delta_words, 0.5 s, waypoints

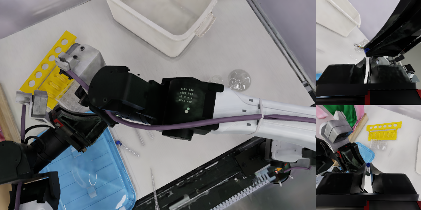R -135 493 107, -78 57 26, 45 23 86, 11. L -117 530 84, 74 2 67, 47 -74 -49, 10. Camera 757, 1 98 21, 100 -1 0

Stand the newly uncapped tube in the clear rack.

R down 1 near 1 tipnear 14 ccw 20 tipleft 12 close 11 L right 1 up 1 near 2 tipaway 0 close 10
